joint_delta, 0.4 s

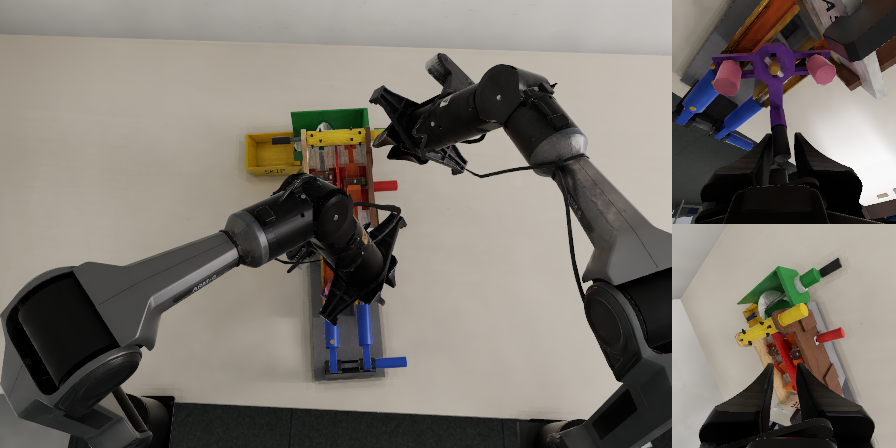R joints 21 106 -89 33 56 30, 387 -38 192, 19 54 -82, -34 -75 -57, 21. L joints -51 101 -72 -26 57 -91, 191 -35 138, -14 -39 -91, 83 -55 10, 21. Camera -3 12 840, 38 3 -93, 5 -100 -1

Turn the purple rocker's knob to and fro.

R500500500500500500499 L484485516533504488499
